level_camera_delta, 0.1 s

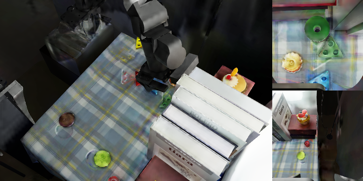R -229 446 166, 61 65 -45, -60 1 -80, 73. L 54 660 418, 26 95 -19, -61 1 -79, 61. Camera 678, 0 86 51, 100 0 0

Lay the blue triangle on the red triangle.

R500500500 L498503500500500500501
